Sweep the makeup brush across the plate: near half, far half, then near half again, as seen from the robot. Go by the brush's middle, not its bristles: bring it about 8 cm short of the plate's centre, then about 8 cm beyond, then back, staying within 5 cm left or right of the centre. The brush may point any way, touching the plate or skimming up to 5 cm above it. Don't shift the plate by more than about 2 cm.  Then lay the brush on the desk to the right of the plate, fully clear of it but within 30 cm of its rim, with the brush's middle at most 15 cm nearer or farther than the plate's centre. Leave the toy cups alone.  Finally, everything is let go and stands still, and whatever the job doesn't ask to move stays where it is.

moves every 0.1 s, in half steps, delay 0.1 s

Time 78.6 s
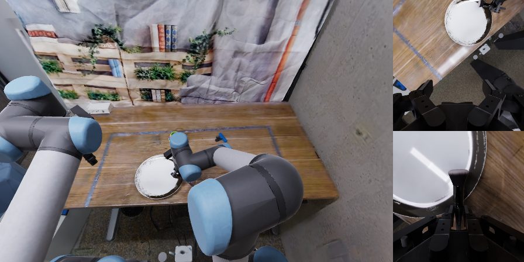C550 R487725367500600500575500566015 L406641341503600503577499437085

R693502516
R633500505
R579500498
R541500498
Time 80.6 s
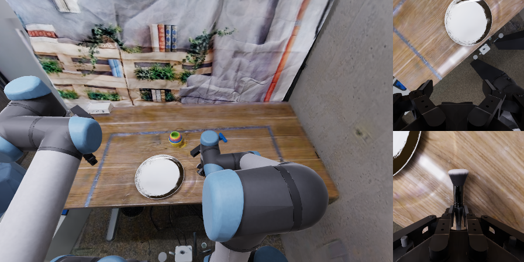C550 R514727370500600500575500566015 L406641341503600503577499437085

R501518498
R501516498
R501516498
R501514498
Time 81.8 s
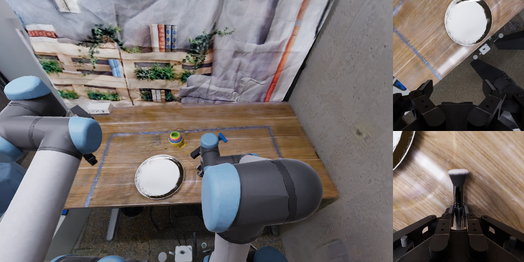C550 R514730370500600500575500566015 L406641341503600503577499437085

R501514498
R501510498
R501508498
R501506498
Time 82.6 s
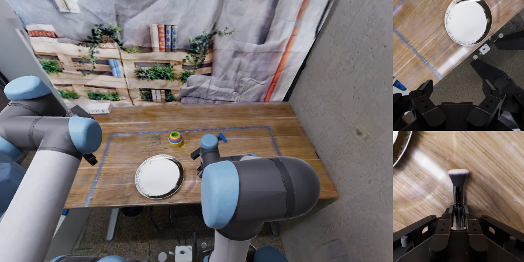C550 R514732370500600500575500566015 L406641341503600503577499437085

hold
R500498500500498500527
R500498500500500500527
R500496500500500500527
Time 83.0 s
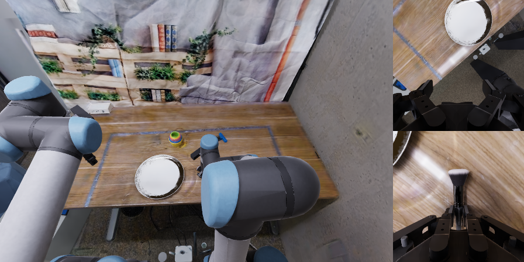C550 R514732370500600500575500567015 L406641341503600503577499437085

R500496500500500500527
R500472500500500500540
R500448500500500500525
R499406502500500500540
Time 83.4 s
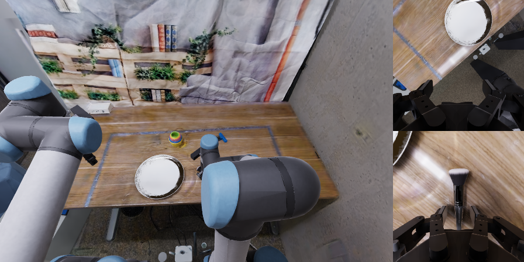C550 R514732369500600499574500567042 L406641341503600503577499437085

R500370504502500501540
R500356504502500501535
R500354504502500501526
R500388504502500501518
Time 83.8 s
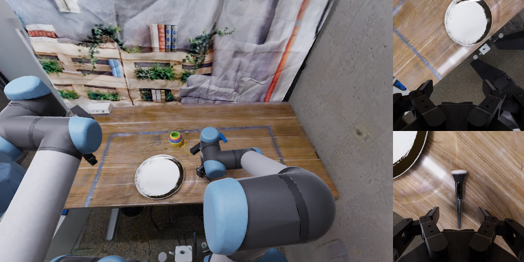C550 R514719369500600499574501567075 L406641341503600503577499437085

R501424503
R501454503
R500476504
R500486504
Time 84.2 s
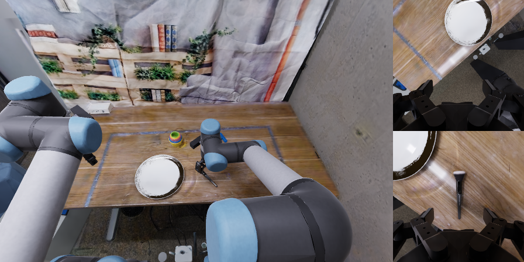C550 R514709369500600499574501567085 L406641341503600503577499437085

R500490504
R500494504
R500496504
hold
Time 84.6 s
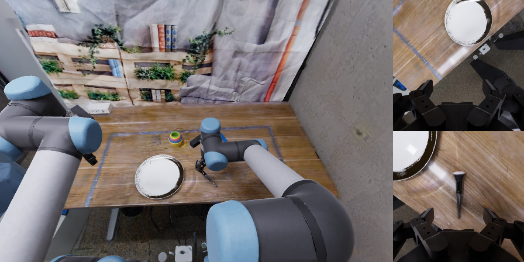C550 R514707369500600500574501567085 L406641341503600503577499437085

hold
hold
hold
hold
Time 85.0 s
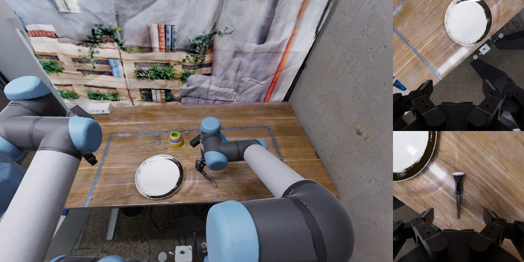C550 R514707370500600500574500567085 L406641341503600503577499437085

hold
hold
hold
hold
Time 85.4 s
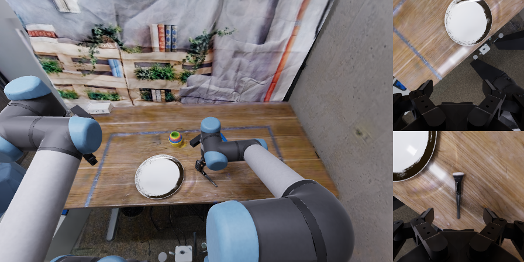C550 R514707370500600500574500567085 L406641341503600503577499437085

hold
hold
hold
hold
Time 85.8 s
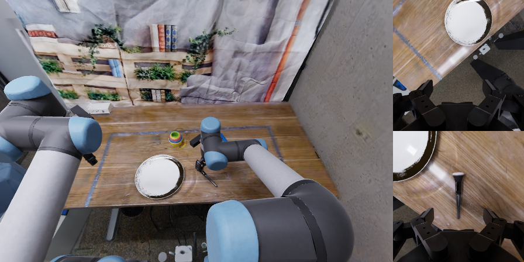C550 R514707370500600500574500567085 L406641341503600503577499437085

hold
hold
hold
hold
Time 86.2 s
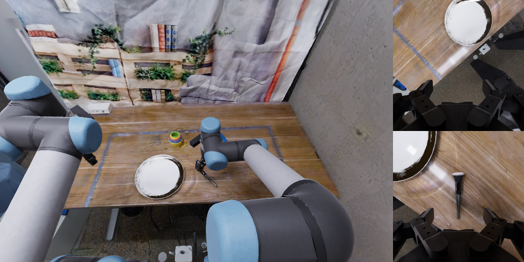C550 R514707370500600500574500567085 L406641341503600503577499437085

done
